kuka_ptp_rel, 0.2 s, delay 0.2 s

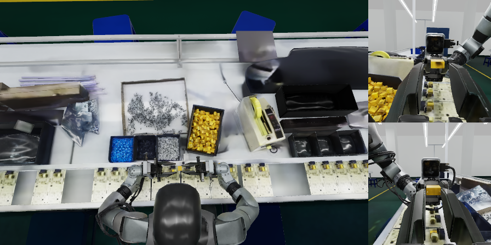R joints -32 -34 49 20 62 -43 72, 201 -5 207, -4 94 34, 100 5 -2, 16. L joints -25 49 -48 9 -68 -41 -69, 200 36 209, 4 -93 35, -100 -4 0, 28. Camera 78 3 1079, 34 -1 -94, 1 -100 1

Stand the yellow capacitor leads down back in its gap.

R: GRIP(0.0)
L: PTP_REL {A1 -0.17, A2 -0.48, A3 -0.23, A4 -0.04, A5 0.57, A6 0.03, A7 0.63}
L: GRIP(28.5)
